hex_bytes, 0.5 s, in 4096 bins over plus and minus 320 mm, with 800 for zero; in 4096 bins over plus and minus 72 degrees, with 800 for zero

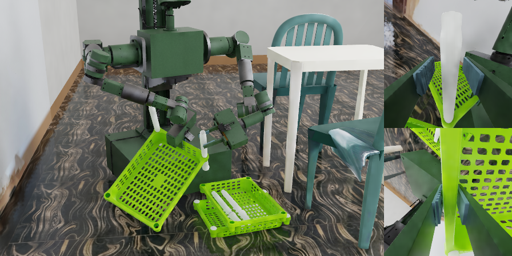R -43 708 1747, -1 82 57, -54 47 -70, 19. L 46 631 1591, -91 30 -28, -41 -57 71, 46. Camera 1111, 0 34 94, 100 0 0

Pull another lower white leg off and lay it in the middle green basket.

8018037FF800800806FFF80480080B7FC80580AFF3
